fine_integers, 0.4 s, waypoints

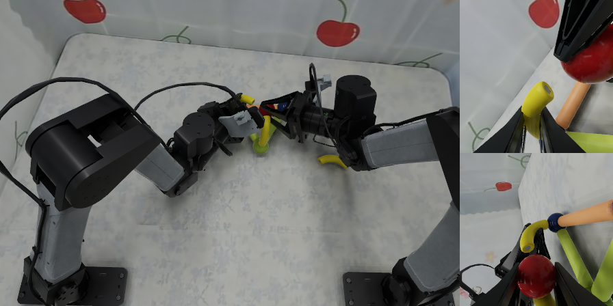R 359 -69 86, 41 86 -31, -16 -27 -95, 34. L 394 -6 69, 85 -50 -16, -46 -55 -70, 17. Camera -11 2 696, 40 2 -92, 2 -100 -1
35881,-6914,8556,-18447,4396,-2835,3435,39351,-590,6857,-17995,13947,-19147,1709

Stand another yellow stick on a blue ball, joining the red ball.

35877,-6918,8534,-18461,4415,-2825,0,39293,-534,7239,-18108,14101,-18894,0
